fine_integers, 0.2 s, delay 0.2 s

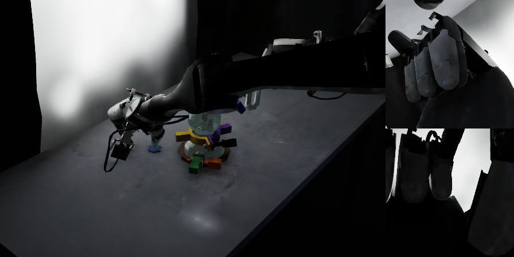R 396 -125 160, 22 95 -20, -97 22 -3, 30, tips 43 101 69, 46 46 74, 27 74 5, 40 74 -9, 51 73 -27. L 567 150 46, -17 -85 -50, 98 -19 -1, 30, tips 35 -101 69, 35 -45 71, 12 -75 5, 24 -76 -10, 38 -77 -26. Camera -248 942 737, 56 -66 -51, -76 -65 0
39590,-12478,15985,-11883,14459,9292,2964,4299,10137,6875,4564,4556,7382,2685,7437,454,4035,7432,-881,5128,7289,-2707,56737,15031,4624,17627,14590,-10232,3015,3544,-10099,6923,3504,-4480,7092,1227,-7460,486,2416,-7645,-968,3797,-7748,-2580

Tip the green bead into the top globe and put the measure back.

39601,-12482,15992,-11880,14458,9290,3487,4293,10113,6877,4563,4638,7358,2685,7437,454,4027,7431,-890,5127,7289,-2708,56454,14250,4240,17679,14485,-10316,0,3614,-9431,6734,3476,-5017,6899,1226,-7460,485,2415,-7645,-968,3788,-7745,-2590
